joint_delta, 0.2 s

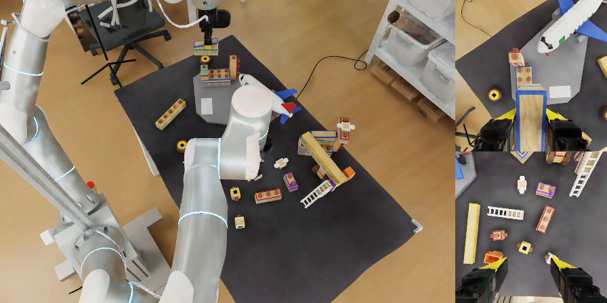R joints 28 -23 4 114 -39 14 55, 524 -206 217, 0 0 -100, 0 -100 0, 57. L joints -24 -46 31 58 23 6 29, 721 322 252, -1 0 -100, -56 -83 0, 31. Camera 181 -611 1260, 28 41 -87, 83 -56 0

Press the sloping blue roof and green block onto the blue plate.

R500500500500500500500501 L565438496384481488517469
